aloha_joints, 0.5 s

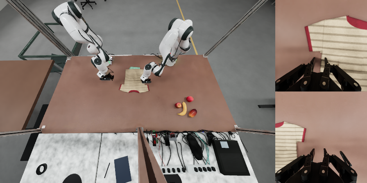R joints 72 -16 -53 -155 -21 144 37, 366 -369 123, 0 0 -100, 2 -100 0, 38. L joints -53 25 2 -127 -1 152 -51, 355 106 16, 0 1 -100, 2 -100 -1, 39. Camera 877 -12 1040, -35 1 -94, 1 100 0
[-0.920, 0.440, 0.035, -2.208, -0.012, 2.649, -0.888, 0.43, 1.262, -0.282, -0.925, -2.703, -0.360, 2.507, 0.649, 0.43]

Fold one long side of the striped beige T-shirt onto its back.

[-0.913, 0.446, 0.020, -2.183, -0.005, 2.635, -0.848, 0.42, 1.262, -0.282, -0.925, -2.703, -0.360, 2.507, 0.649, 0.43]
